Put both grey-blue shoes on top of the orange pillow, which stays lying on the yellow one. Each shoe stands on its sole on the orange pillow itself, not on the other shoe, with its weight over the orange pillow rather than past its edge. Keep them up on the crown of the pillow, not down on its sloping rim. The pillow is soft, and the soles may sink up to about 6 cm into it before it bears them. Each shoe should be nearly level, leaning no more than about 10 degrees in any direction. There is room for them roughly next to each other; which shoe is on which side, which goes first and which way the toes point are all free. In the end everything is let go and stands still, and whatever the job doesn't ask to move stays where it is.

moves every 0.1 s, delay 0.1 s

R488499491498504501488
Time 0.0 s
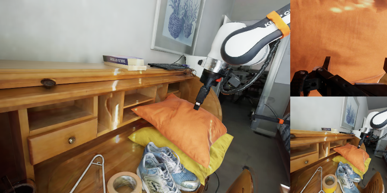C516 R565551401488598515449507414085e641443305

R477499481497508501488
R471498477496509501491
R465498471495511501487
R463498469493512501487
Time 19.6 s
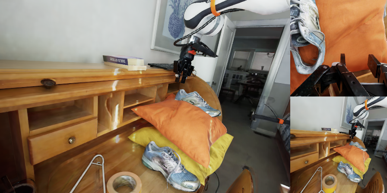C516 R548529430489599489420485442040e614456333

R479506463502501499500
R477507460
R481506467
R480506466503501499500
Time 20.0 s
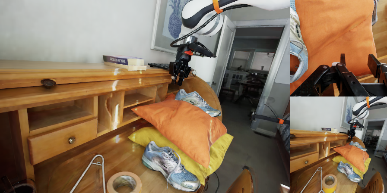C516 R541531419490599489420486441040e615453327

R480507466503501499500
R477508462503501499500
R481506468
R481509468
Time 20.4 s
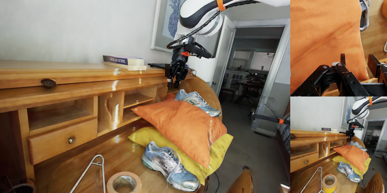C516 R535533409491599491421487440040e617451323

R481512468502501499500
R478515465502501499500
R482513471502501499500
R482518473503502499500
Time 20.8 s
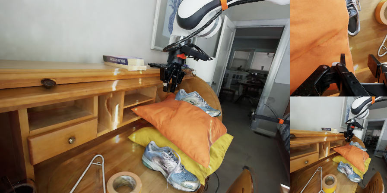C516 R529536399492599491422488439040e617450320

R483524475503502499500
R483530473503502499500
R486525478
R488530482
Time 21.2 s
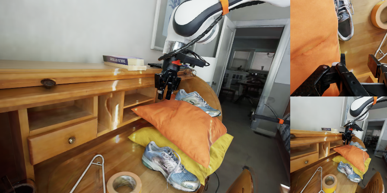C516 R524544389493599492422490438040e616450318

R489534486502501499500
R489541488
R489535492
R489539494
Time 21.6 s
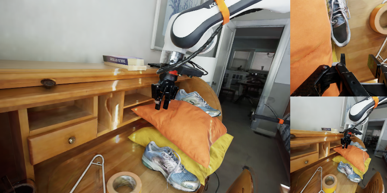C516 R522552385493600493423490437040e615450317

R488542496
R488546496502502499500
R488541497
R488537497
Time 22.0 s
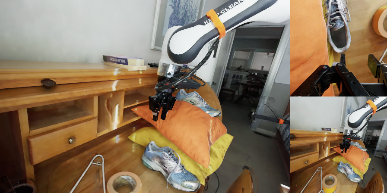C516 R521564382494600494423491436040e612451318

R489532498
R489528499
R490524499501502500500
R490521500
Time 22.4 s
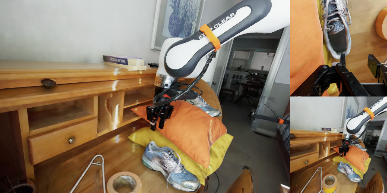C516 R520572381495600494424492436040e609453320

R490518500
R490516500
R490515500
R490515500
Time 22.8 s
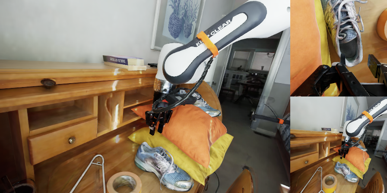C516 R520576380495600495424493435040e607454320

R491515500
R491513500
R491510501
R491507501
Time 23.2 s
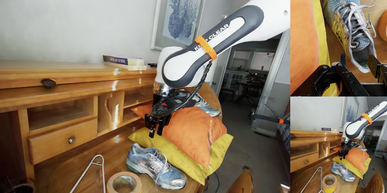C516 R520579380495600495424493435040e606455321

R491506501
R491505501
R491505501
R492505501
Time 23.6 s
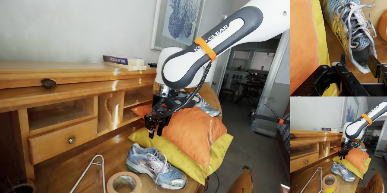C516 R519580380495600495424493436040e605455321

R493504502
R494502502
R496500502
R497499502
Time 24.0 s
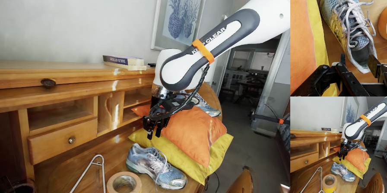C516 R518581380495600495423493437040e604456322

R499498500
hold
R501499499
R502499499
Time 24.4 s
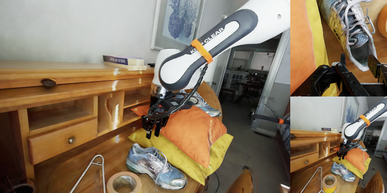C516 R517581381494600496422493437040e604457322

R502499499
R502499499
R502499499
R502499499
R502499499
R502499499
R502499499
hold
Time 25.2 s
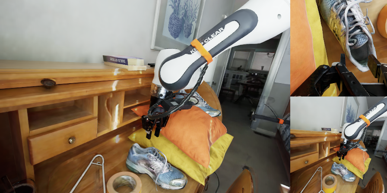C516 R517581380494600495422493437040e604457322

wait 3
R488504494502494502500
R476509487504489503500
R475510487504490503500
R467517486505488505500
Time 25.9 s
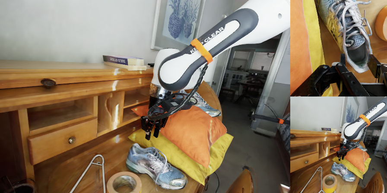C516 R514581377494600495426492433040e603457321

R463524488507486505500
R466524492507487505500
R472535496505491503500
R478543501504494502500
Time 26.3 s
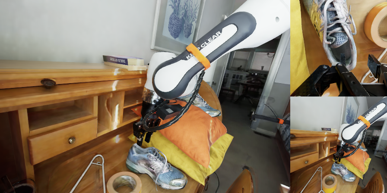C516 R507585372490599497433491426040e599459321

R484539506504496501500
R487541507504498501500
R487542507503498501500
R487539506503498502500
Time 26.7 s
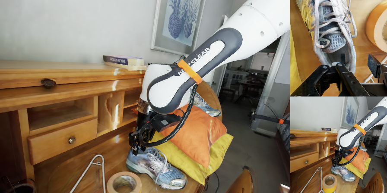C516 R504596372490600498435492424040e593464324

R487537505503498502500
R488529504503498502500
R489521504502498502500
R490512504502498502460
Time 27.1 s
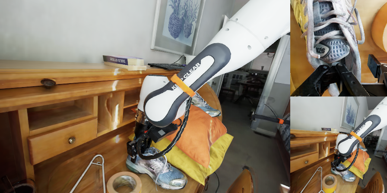C516 R503604372491600498435493424040e590468325

R491507504502499502460
R492505503502499502463
R493505503502499502472
R494506502502499502481
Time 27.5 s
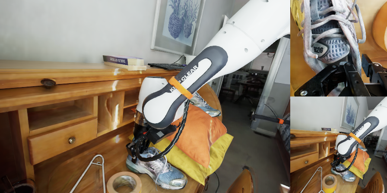C516 R502605372490600498436492424015e589469326

R496506503502499501488
R497505503502499501488
R497503502501499501488
R498503502
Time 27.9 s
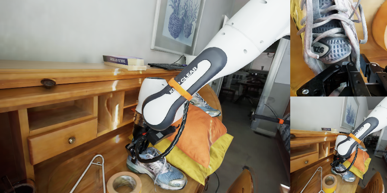C516 R501606372489599499436492423012e589470326

R498503502
R498503502
R498503502
R499490501
R500477500
R502456498
R505437495
R510419491
R514432489
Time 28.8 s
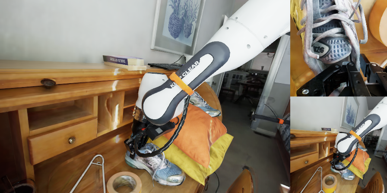C516 R499599374487599500437492423012e591467325

R519429485
R520451486500500497490
R520468487500501496490
R518482490500501496490
